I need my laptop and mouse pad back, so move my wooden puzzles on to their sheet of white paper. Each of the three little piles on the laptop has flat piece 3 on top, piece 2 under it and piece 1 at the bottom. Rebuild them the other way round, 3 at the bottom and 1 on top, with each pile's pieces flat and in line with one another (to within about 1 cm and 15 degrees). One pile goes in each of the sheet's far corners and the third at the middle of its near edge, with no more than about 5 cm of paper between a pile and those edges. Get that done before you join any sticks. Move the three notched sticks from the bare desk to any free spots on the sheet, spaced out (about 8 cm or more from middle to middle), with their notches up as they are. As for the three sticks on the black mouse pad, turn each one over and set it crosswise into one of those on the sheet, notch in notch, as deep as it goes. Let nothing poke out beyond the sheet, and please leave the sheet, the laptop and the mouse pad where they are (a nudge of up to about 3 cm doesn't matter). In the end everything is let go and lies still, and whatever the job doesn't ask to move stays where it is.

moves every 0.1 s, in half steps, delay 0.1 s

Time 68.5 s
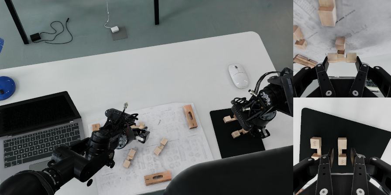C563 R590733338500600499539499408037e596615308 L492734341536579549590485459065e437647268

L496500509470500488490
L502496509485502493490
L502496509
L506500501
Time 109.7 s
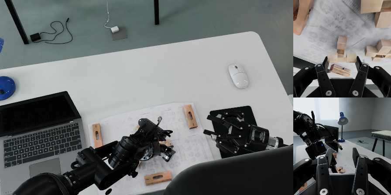C563 R544689326405500531531500595045e629640278 L516734326544582537576488437065e443653266

L495494505519498498490
L500496500519498498490e488504487
L498496502521498498490e490504490
L497494504518498500490
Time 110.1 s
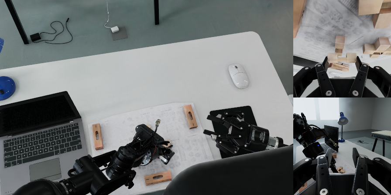C563 R544689326405500531531500595045e629640278 L516733326545575548577495436065e441654264

L498496502515498499490
L500498502508500500490
hold
L500498502
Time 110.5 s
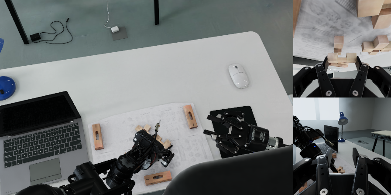C563 R544689326405500531531500595045e629640278 L516732326545571554577500436065e440655262

L499496504
L500496502
hold
hold
hold
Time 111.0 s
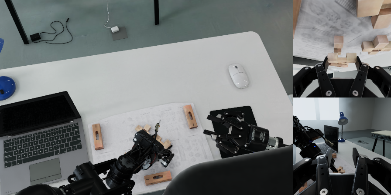C563 R544689326405500531531500595045e629640278 L515732326545571554577500436065e440654262

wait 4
L502502500486504499490
L502504500470510498490
L500500508468512498490
L502500509470512498490
L503500507468514498490
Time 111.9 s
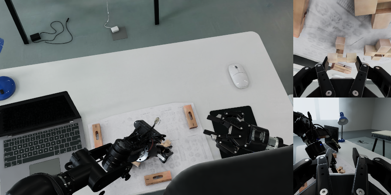C563 R544689326405500531531500595045e629640278 L516734325549580535572485433065e442650268

L503498507468514498490
L504498509484508501490
L509498506
L509504494
